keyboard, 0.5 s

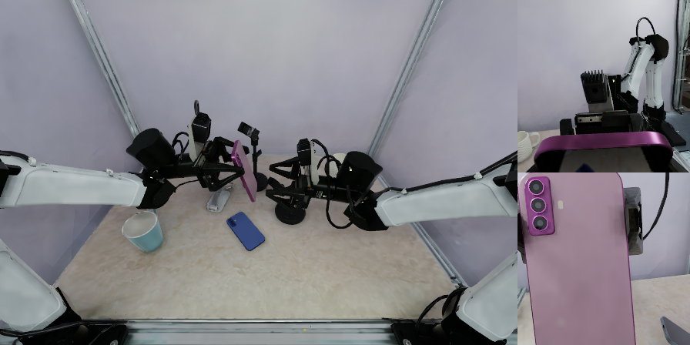R 33 313 352, -99 -9 13, 13 2 99, 91. L -40 252 349, 98 -17 -10, -9 2 -100, 71. Camera 575, 0 64 77, 100 0 0

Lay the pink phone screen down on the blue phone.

R> a1 L> x41
